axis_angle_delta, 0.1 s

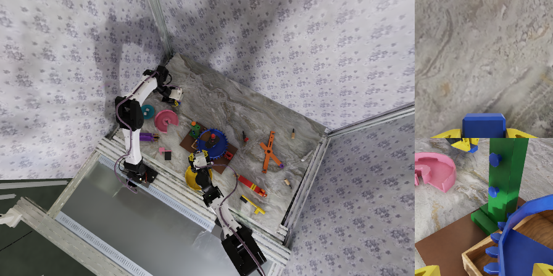R 235 52 120, 65 69 -33, 73 -69 0, 49. L 458 339 31, 10 -48 -87, -97 -22 1, 21. Camera 168 -44 942, 20 11 -97, 50 -87 0

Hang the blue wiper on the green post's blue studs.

right position: 0.0 0.0 0.0; rotation: 0.67 -0.32 -0.67 0.1; gripper: 4.9
left position: -0.4 -0.1 3.6; rotation: -0.16 0.99 -0.02 0.2; gripper: 0.0
